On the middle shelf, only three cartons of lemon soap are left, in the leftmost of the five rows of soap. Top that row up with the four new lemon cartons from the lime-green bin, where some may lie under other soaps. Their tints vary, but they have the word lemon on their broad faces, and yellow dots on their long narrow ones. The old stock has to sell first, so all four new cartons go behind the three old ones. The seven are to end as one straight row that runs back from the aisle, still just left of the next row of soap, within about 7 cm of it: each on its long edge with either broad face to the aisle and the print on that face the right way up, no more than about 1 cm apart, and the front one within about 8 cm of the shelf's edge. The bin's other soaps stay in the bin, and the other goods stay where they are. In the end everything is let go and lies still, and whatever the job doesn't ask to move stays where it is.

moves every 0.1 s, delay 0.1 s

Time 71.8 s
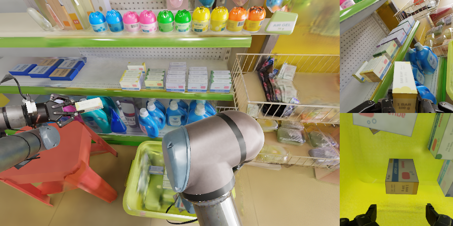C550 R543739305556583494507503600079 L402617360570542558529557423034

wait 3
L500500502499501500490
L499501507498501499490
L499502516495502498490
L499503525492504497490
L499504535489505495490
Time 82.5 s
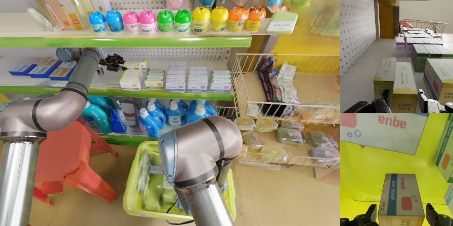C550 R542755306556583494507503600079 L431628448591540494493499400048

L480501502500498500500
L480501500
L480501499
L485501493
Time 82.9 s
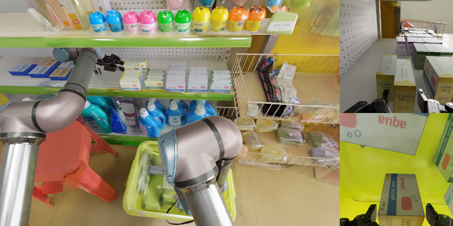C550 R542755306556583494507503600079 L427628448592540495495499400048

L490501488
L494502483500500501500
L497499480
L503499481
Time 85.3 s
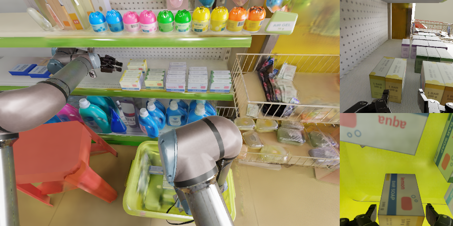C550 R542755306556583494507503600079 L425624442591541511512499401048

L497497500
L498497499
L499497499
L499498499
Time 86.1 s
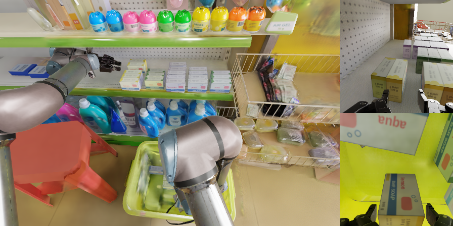C550 R542755306556583494507503600079 L424623442591540512513500401048

hold
L497499496
L488498483
L475495463499499501500
L463494441499498501500
L455493420499497501500
L453495404500497500500
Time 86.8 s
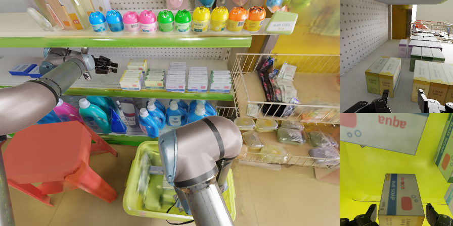C550 R542755306556583494507503600079 L416621429590541513515500401048

L456498398500497500500
L464500403
L474502421
L484502446
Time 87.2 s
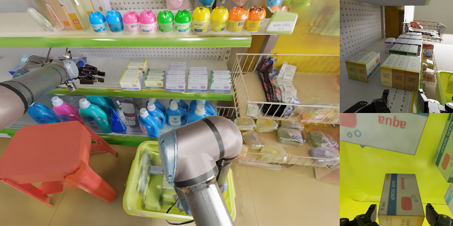C550 R542755306556583494507503600079 L407620407590541515517500401048

L491502467
L495501483
L498501492
L499501496
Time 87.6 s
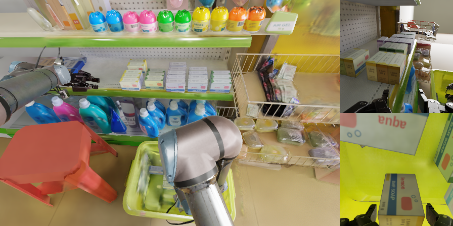C550 R542755306556583494507503600079 L405620401590541515517500401048

L499501498
hold
hold
hold
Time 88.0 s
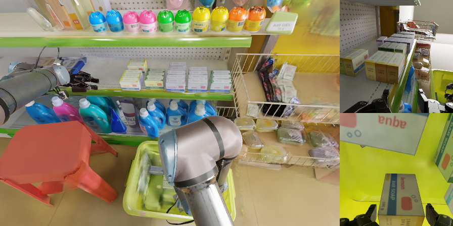C550 R542755306556583494507503600079 L405621401590541515517500401048

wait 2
L498499496498499500500
L493496482493498499500
L486492464486496498500
L481487444479495497500
L479483430475495497500
L480481426474495496500
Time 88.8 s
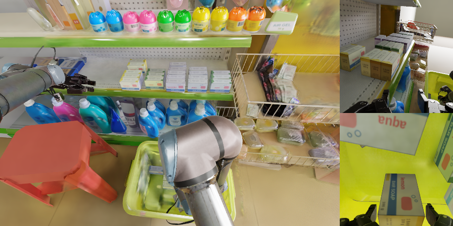C550 R542755306556583494507503600079 L401619391590541513520487403048

L485483436478496497500
L490487455485498498500
L495492472491499498500
L497496485495500499500
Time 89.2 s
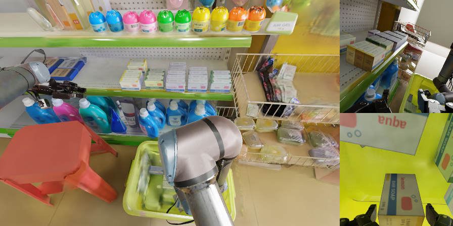C550 R542755306556583494507503600079 L398615377591541509522471407048

L499498493
L499499497
hold
hold
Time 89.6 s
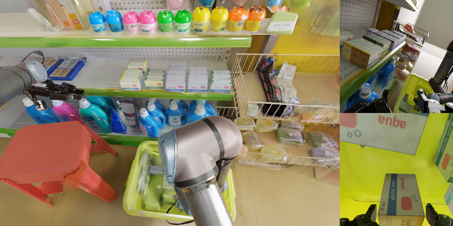C550 R542755306556583494507503600079 L397615375591541507522468408048

hold
hold
hold
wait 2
R500500500500499500460
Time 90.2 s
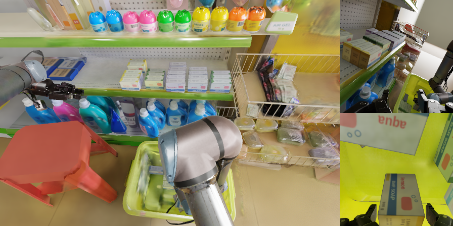C550 R542755306556583494507503600079 L397614375591541507522468408048

R500500500500499500460
R500500500500499500460
hold
R500500500500500500460
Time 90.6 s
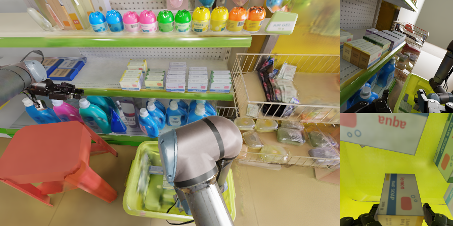C550 R542755306556583495506503600065 L397614376591541508522469408048

R500500500500500500460
R500498500500500500460
R500495500500500500460
R500484500
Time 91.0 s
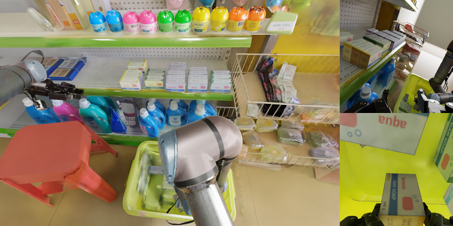C550 R542755306556583495506503600065 L397614376591541508522469408048

R500472500
R499451501
R499433501
R495420504501499502490
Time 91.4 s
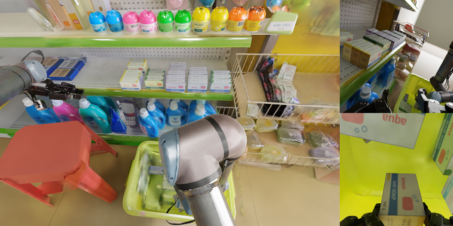C550 R542747306556583494506503600065 L397614375591541508522469408048

R491412506502498503490
R491431506502498503490
R483431510503496506490
R476431514505494509490
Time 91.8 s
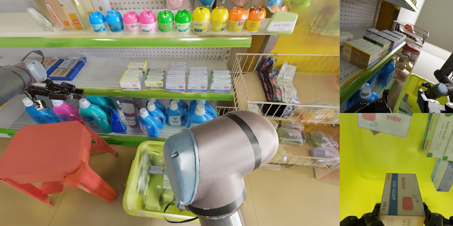C550 R540728307554584496504502600065 L397614375591541508522468408048

R464430521507490513490
R454429527509487516490
R445433533511485519490
R455450526509488515490
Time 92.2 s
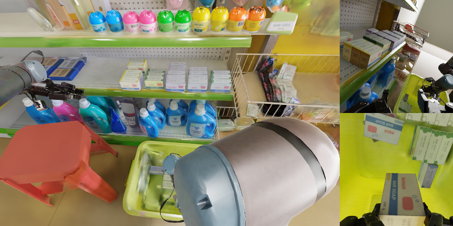C550 R531712312545589506496496600065 L397614375591541508522468408048

R451453529510487516490
R448455531511486518490
R441452536513484520490
R435448540514483522490
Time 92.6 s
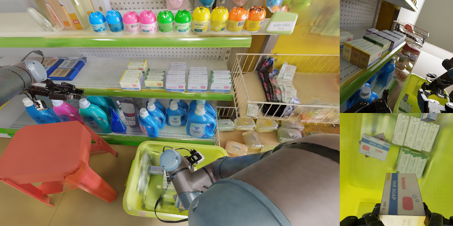C550 R519701319530594518486486598065 L397614375591541508522468408048

R449459532511487517490
R447457532511486518490
R445456533511486518490
R439452537512484520490
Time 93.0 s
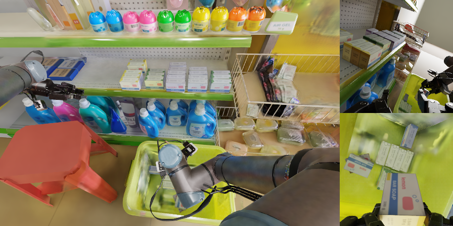C550 R506691327513595529477474594065 L397614375591541508522468408048

R435448540514483522490
R449458531511486517490
R448456532511486518490
R446455533512486519490
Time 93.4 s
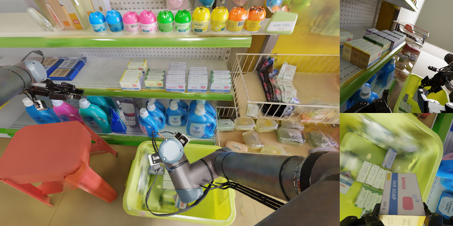C550 R492680335493592539471461587065 L397614375591541508522468408048

R441450537513484521490
R436446540514483522490
R450458531511487517490
R449457532511486517490
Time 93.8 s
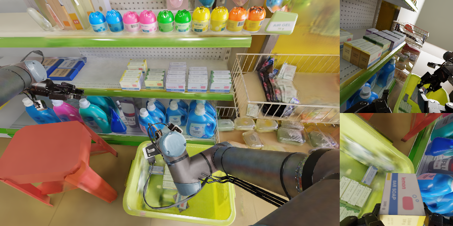C550 R477669344472585546468447578065 L397614375591541508522468408048

R447456532511486518490
R441452536512484520490
R436448539513483522490
R434445540514482523490
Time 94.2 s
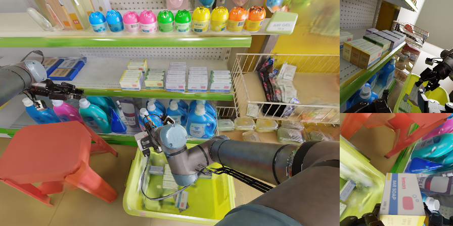C550 R464659352454575548468435569065 L397614375591541508522468408048

R449457531511486518490
R449456531511486518490
R447456532511486518490
R442451535512484520490
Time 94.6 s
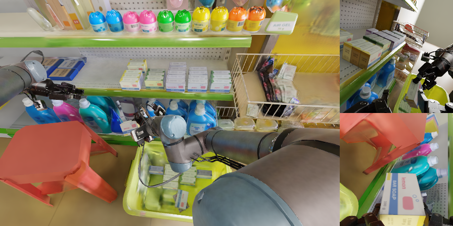C550 R451648360437561548471424558065 L397614375591541508522468408048

R437447538513483522490
R435445539514482523490
R450457530511486518490
R450457530511486518490
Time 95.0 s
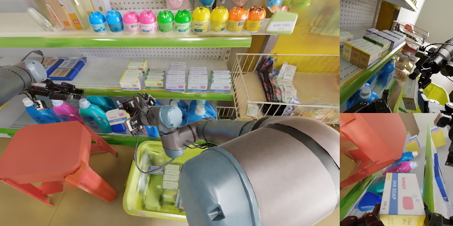C550 R435636369421543544478414546065 L397614375591541508522468408048

R450458529511486517490
R446455532511485519490
R452460528510487517490
R460466522508489514490
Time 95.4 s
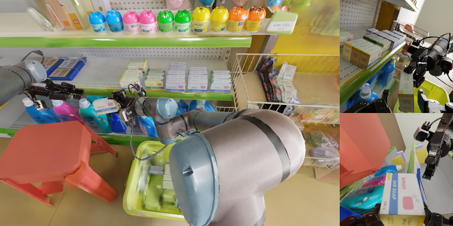C550 R423626376411527537487408536065 L397614375591541508522468408048

R473477514506492509490
R484485508503495506490
R491491505502497503490
R496495502
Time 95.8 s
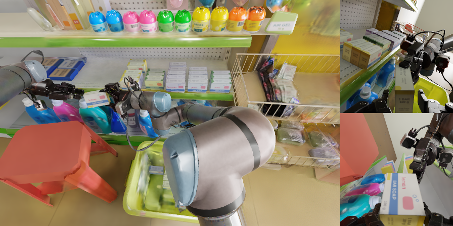C550 R417621379407519533492405531065 L397614375591541508522468408048

R498497501
R499498501
hold
hold
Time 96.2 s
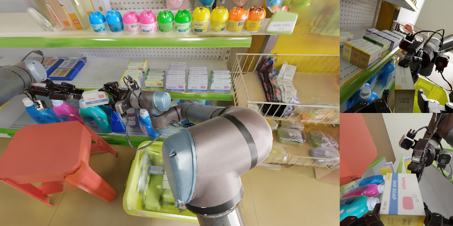C550 R416620380407518532492405530065 L397614375591541508522468408048

hold
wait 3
L507504500500499500500
L519511500501498500500
L525514499
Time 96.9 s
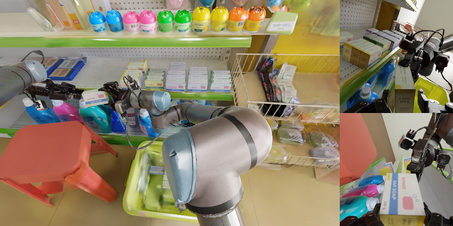C550 R416620380407518532492405530065 L398615376591541508522468408048

L522511499
L516507499
L509504499
L505501499
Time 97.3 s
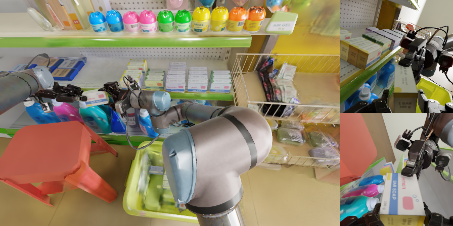C550 R416620380407518532492405530065 L403618375591541509523469408048

hold
hold
hold
L498499500
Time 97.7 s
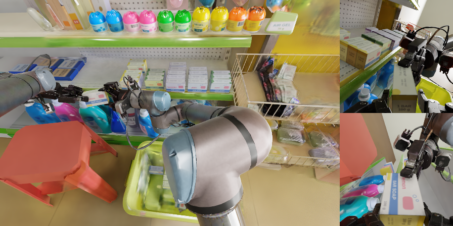C550 R416620380407518532492405530065 L404618375591541510523469408048

L498499500
L498499500500499500460
L498500501500499500460
L498500501500499500460
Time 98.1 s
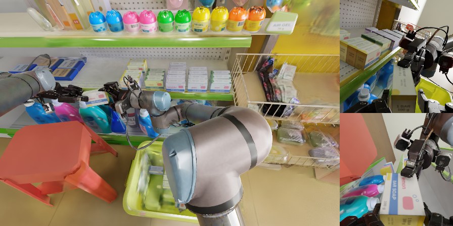C550 R416620380407518532492405530065 L404618375591541510523469408048

hold
L500501500500500500464
L500501500500500500466
L500501500500500500466
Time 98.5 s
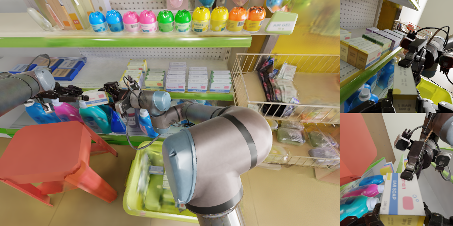C550 R416620380407518532492405530065 L404618375591541510524469408034

R500500499500500500522 L500501500500500500466
R500500499500500500522
R500500499500500500522
R500500499500500500522
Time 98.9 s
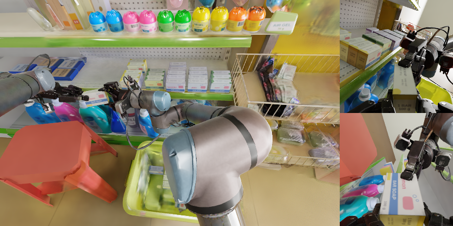C550 R417620380407518532492405530071 L404618375591541510524469408034

R500500500500500500522
R500501500500500500508
hold
hold
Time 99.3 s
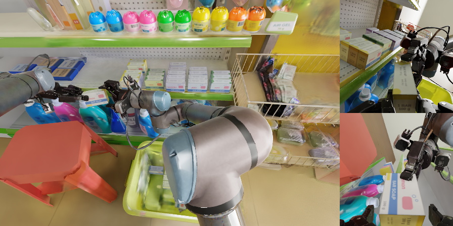C550 R417620380407518532492405530086 L403618376591541510524469408034

L500500505
L499500520502501501490
L499499542505502501490
L499499568509504502490
L500501591512505502490
L503505608515507502490
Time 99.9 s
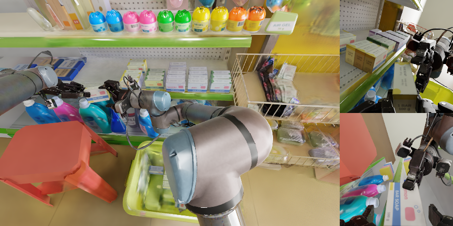C550 R417620380407518532492405530086 L403618387591541510522474406034

L506509617517507502490
L511515619518508502490
L514519613517508501490
L517521601516507501490
